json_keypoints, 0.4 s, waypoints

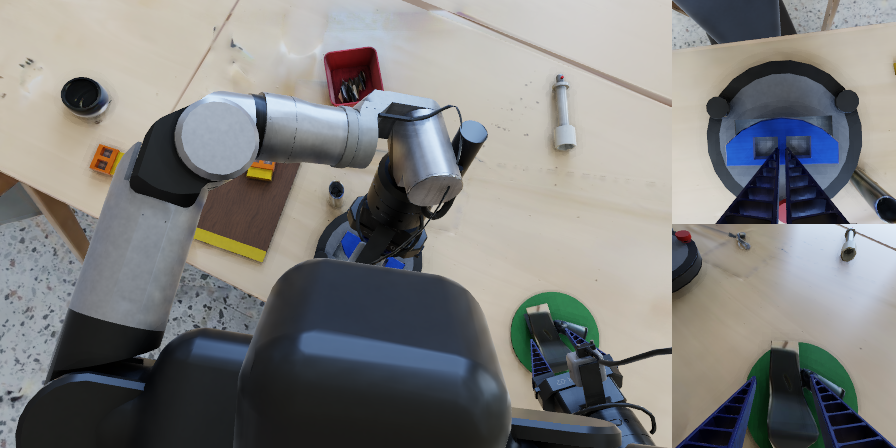R 155 -339 60, 74 28 -61, 42 -90 10, 56. L 251 -39 75, -35 14 -92, 40 92 -1, 8. Camera 92 -1 983, 21 3 -98, 14 -99 0
{"right": {"points": [65.9, -373.4, 133.0, 138.6, -305.3, 56.1, 170.8, -373.7, 63.5]}, "left": {"points": [293.5, -56.3, 186.2, 256.6, -26.6, 75.1, 245.5, -52.1, 75.4]}}

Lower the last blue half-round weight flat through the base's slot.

{"right": {"points": [63.9, -374.0, 125.7, 136.7, -306.3, 48.6, 168.6, -374.7, 55.9]}, "left": {"points": [291.8, -57.5, 178.4, 254.0, -32.0, 67.0, 246.4, -50.5, 67.1]}}
